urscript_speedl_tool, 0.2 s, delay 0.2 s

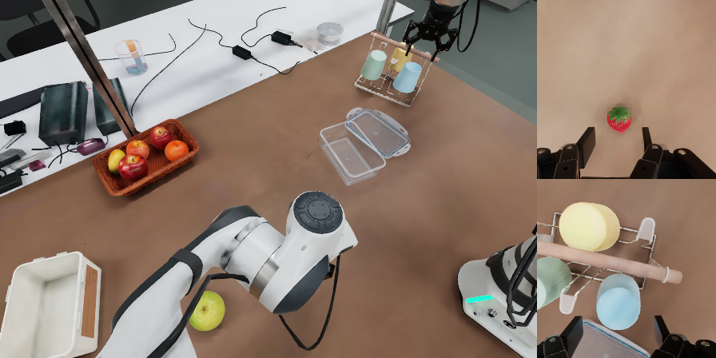R 492 576 863, -1 100 0, 93 1 -36, 76. L 73 710 207, 3 100 5, 92 -1 -39, 53. Camera 773, -1 83 55, 100 1 0

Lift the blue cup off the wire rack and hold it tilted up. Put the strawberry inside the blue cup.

speedl(in_tool([0.000, -0.002, 0.102, 0.00, 0.00, 0.00]), a=5) # right
rq_move(36) # right
speedl(in_tool([0.001, -0.001, 0.075, 0.00, 0.00, 0.00]), a=5) # left
rq_move(105) # left
